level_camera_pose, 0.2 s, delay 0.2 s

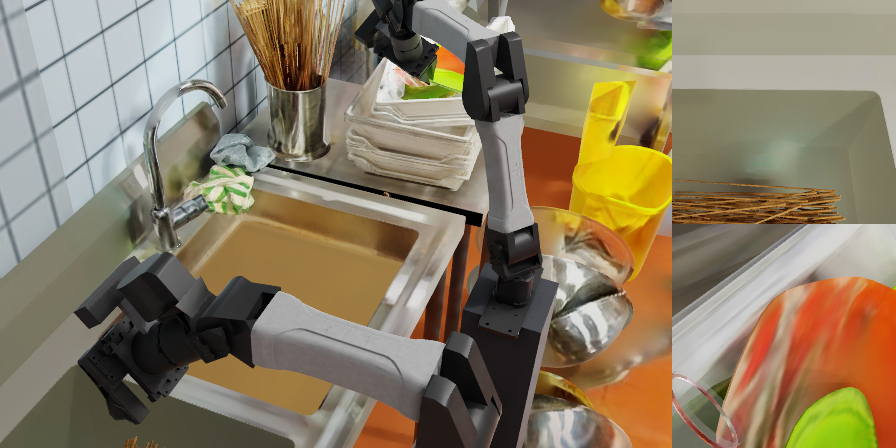R 192 817 1526, 17 76 62, 64 -57 52, 8. L -246 789 670, -70 65 31, 40 0 92, 72. Camera 1287, 0 62 79, 100 0 0
R548704632517576562564443552008 L438697418430565531540500592072

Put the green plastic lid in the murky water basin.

R547687623517577562564444552000 L438697418430565531540500592073
